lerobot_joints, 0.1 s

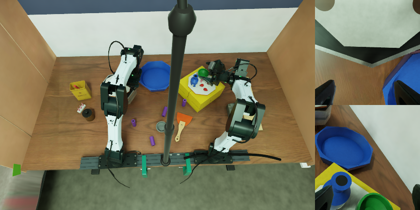R joints -17 92 64 -14 -63 -63, 413 -232 234, 59 72 -36, 80 -47 38, 79. L joints -16 121 114 -82 -4 -93, 404 159 148, 2 8 -100, 98 -20 1, 62. Camera -189 46 992, 47 -1 -88, -4 -100 0
{"right_j1.pos": -17.0, "right_j2.pos": 92.2, "right_j3.pos": 63.9, "right_j4.pos": -14.4, "right_j5.pos": -62.9, "right_j6.pos": -62.7, "right_grip.pos": 80, "left_j1.pos": -16.2, "left_j2.pos": 120.7, "left_j3.pos": 114.0, "left_j4.pos": -81.8, "left_j5.pos": -4.5, "left_j6.pos": -93.0, "left_grip.pos": 62}

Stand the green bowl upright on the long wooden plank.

{"right_j1.pos": -20.8, "right_j2.pos": 97.7, "right_j3.pos": 70.2, "right_j4.pos": -25.1, "right_j5.pos": -65.5, "right_j6.pos": -65.0, "right_grip.pos": 83, "left_j1.pos": -16.2, "left_j2.pos": 120.7, "left_j3.pos": 114.0, "left_j4.pos": -81.8, "left_j5.pos": -4.5, "left_j6.pos": -93.0, "left_grip.pos": 62}
